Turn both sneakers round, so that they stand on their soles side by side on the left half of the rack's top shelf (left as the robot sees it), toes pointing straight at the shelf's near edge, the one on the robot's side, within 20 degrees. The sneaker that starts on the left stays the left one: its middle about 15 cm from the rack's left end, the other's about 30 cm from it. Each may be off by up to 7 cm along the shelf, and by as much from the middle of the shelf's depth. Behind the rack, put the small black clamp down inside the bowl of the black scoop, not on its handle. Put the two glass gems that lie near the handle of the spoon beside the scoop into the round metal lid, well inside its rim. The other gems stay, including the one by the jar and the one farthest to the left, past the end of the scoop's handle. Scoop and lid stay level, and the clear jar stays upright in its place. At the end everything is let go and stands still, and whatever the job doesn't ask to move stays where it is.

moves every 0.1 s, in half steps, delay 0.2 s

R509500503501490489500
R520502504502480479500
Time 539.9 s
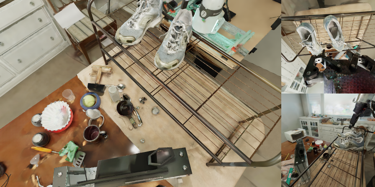C563 R527577369489598483562493422089e614503469

R541504511518458470500
R554504513531442466500
R561516509533432484500
R562532504526426505500
R543540506516442512500
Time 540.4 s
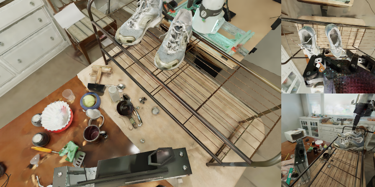C563 R533579372502600491575492434089e611503468

R533542511507462510500
R514526512502480508500
R502512512498488507500
R497500509498492507500
R496496507498494507500
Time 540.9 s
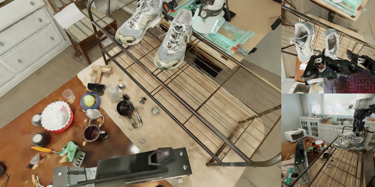C563 R541587372503600501590498456089e609502467

R496494507498496507500
R496496507497496505500
R498496507
R500498506
R499498504
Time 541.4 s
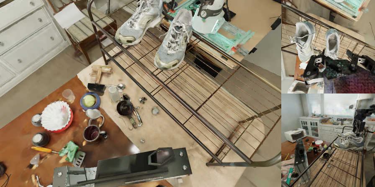C563 R540587372501600500591499458089e610502468

hold
hold
hold
hold
hold
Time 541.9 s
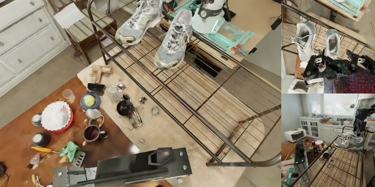C563 R540586373500600500591500459089e611503469

hold
hold
hold
hold
R501502496
R501502496
R501502496
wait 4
R499496498
R499496498
R498522501500498500500
R498546501500494500500
R499548502500494500500
R502558506
R502556508
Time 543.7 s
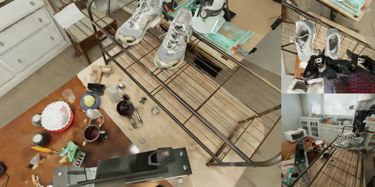C563 R540589372500600500592500460089e610502468

R502552508
R505548509
R505540509
R505534509
R502528508
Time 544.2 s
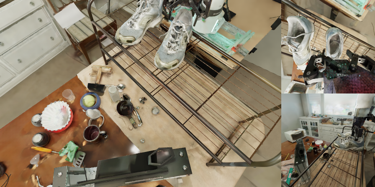C563 R540598372500600500592500461089e608502466

R502526508
R502526508
R502526508
R502522508
R502516508
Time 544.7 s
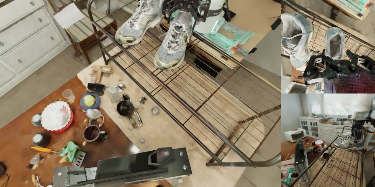C563 R540602372500600500592500461089e607502465

R502510508
R502508508
R502506508
R502506508
R502502508
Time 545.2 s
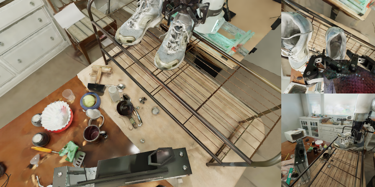C563 R540604372500600500592500461089e607502465

R502500506
R501496504
R501496504
R501496504
R501496504
hold
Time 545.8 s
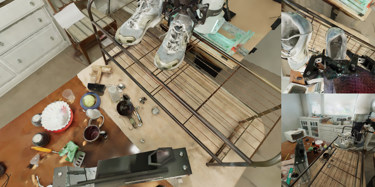C563 R540605373500600500592500461089e607502465

hold
hold
hold
hold
hold
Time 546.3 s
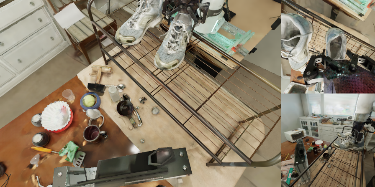C563 R540604373500600499592500461089e608502466

R500500500502498499460
R500500500502498499460
R499500498502498499460
R501500498500500500460
R503504497501500498460
R501504498501500498460
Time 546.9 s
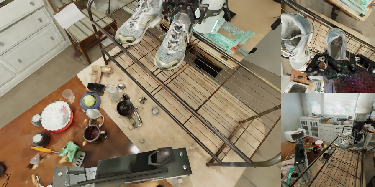C563 R540604373499600500592501462070e608502466

R503484497501500498460
R503462497501500498460
R512432486501490498490
R519404471500478500490
R530408447498452501490
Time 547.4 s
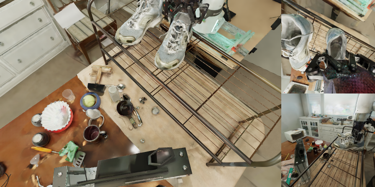C563 R540603374500600500593500462069e608502466

R542424431498432501490
R546450417500410500490
R544470410502396499490
R535482402504388499490
R525488396504386499490
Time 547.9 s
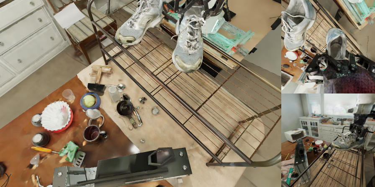C563 R547592364499600499600501499069e607502466

R520488392504384499490
R517488389504384499490
R519486384502382499490
R520486379502382499490
R525484375502382499490
